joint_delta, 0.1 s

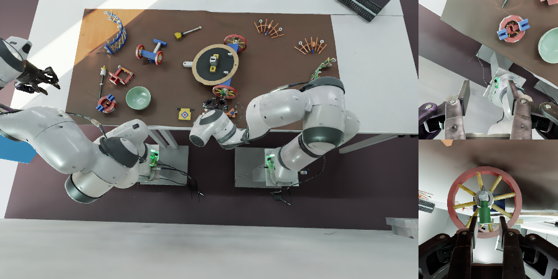R joints 43 1 36 -140 -65 107 -56, 276 -27 110, 81 -29 -50, 19 95 -24, 30. L joints 30 -47 13 -129 8 84 13, 168 651 367, 1 -1 -100, 51 -86 1, 49. Camera -219 11 1142, 25 1 -97, 3 -100 0

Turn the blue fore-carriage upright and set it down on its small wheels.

R506471507494525497475499 L500500500500500500500501
